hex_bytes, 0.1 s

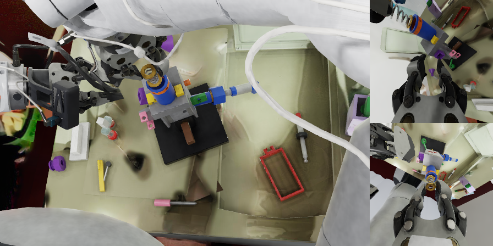R -182 520 284, -4 100 7, 85 -1 52, 23. L -266 607 302, 86 49 14, -28 68 -67, 24. Camera 847, -21 92 34, 97 23 0

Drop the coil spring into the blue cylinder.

8037FF8178037F3805FFF800800800800800800CBA
